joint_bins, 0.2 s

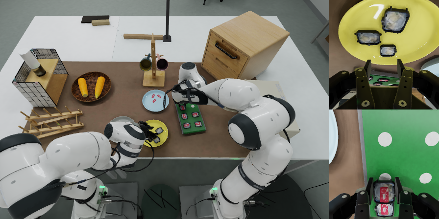R joints 24 9 -1 -123 -2 131 18, 502 -147 57, -2 1 -100, 16 -99 -1, 37. L joints -19 -16 -44 -155 -120 172 -69, 305 32 67, 36 -54 -76, 83 55 0, 48. Camera -156 -12 1037, 53 -2 -85, -1 -100 2

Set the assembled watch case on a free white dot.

128 129 128 127 128 131 128 1 131 130 125 129 122 129 134 141
